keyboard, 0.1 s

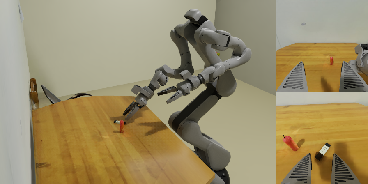R -77 788 1705, -67 73 -17, -25 0 97, 68. L 150 612 1577, -88 35 -31, -34 -2 94, 119. Camera 839, 0 34 94, 100 0 0

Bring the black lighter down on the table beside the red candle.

R> a3 f4 s1 x1 L> x1
